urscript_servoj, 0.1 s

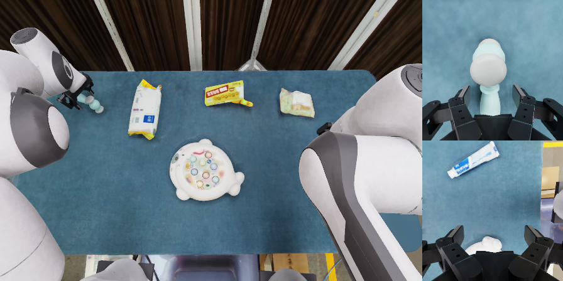R joints 0 -40 1 -155 -1 113 45, 324 -253 299, -3 -2 -100, -100 0 3, 85. L joints 13 42 11 -99 -11 140 102, 614 508 35, 0 0 -100, -88 47 0, 60. Camera 162 -4 856, 36 2 -93, 6 -100 1
servoj([-0.0059, -0.6905, 0.0090, -2.7008, -0.0126, 1.9770, 0.7862]) # right
rq_move(0) # right
servoj([0.2293, 0.7268, 0.1865, -1.7361, -0.1902, 2.4454, 1.7870]) # left
rq_move(76) # left

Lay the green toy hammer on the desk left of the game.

servoj([0.2318, 0.7460, 0.1842, -1.7161, -0.1893, 2.4470, 1.7747]) # left
